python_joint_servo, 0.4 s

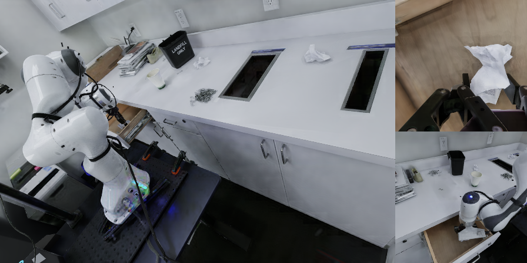R joints 51 54 10 -94 -16 146 96, 324 584 -124, 0 0 -100, 43 90 -1, 48. Camera -34 -662 540, 42 62 -66, 50 -77 -40
arm.servo_j([0.898, 0.941, 0.177, -1.632, -0.288, 2.550, 1.670])
arm.gripper.move(0.048)

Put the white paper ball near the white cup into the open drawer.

arm.servo_j([0.896, 0.942, 0.178, -1.632, -0.286, 2.553, 1.669])
arm.gripper.move(0.016)
